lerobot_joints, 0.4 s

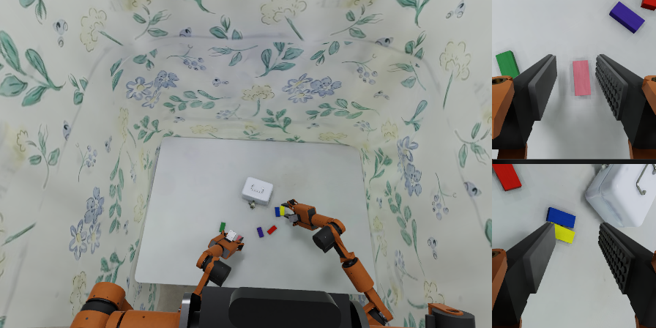R joints 107 -95 53 95 11 -76 105, 453 -89 80, 41 42 -81, 78 29 55, 40. L joints -62 -107 137 -122 32 78 2, 336 112 49, 44 -26 -86, -49 -87 2, 37. Camera 38 51 1327, 45 3 -89, 6 -100 0
{"right_j1.pos": 107.0, "right_j2.pos": -95.1, "right_j3.pos": 53.2, "right_j4.pos": 94.9, "right_j5.pos": 10.6, "right_j6.pos": -75.8, "right_j7.pos": 105.0, "right_grip.pos": 55, "left_j1.pos": -61.6, "left_j2.pos": -107.2, "left_j3.pos": 136.7, "left_j4.pos": -122.3, "left_j5.pos": 31.6, "left_j6.pos": 78.4, "left_j7.pos": 2.1, "left_grip.pos": 50}

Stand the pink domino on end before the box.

{"right_j1.pos": 107.0, "right_j2.pos": -95.1, "right_j3.pos": 53.2, "right_j4.pos": 94.9, "right_j5.pos": 10.7, "right_j6.pos": -75.8, "right_j7.pos": 105.0, "right_grip.pos": 58, "left_j1.pos": -60.0, "left_j2.pos": -105.4, "left_j3.pos": 141.8, "left_j4.pos": -120.2, "left_j5.pos": 38.4, "left_j6.pos": 78.6, "left_j7.pos": -8.4, "left_grip.pos": 53}
